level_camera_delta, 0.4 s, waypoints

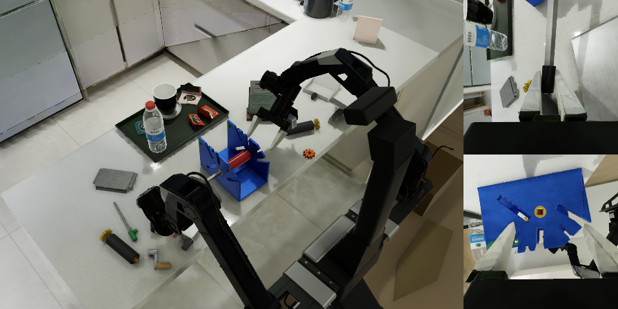R 92 1040 969, -49 67 -55, 64 -16 -75, 98. L -166 1078 759, 5 59 81, 56 65 -51, 18. Camera 1148, 0 75 66, 100 0 0

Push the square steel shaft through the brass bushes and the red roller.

R500500500500500500501 L498501498500499500484
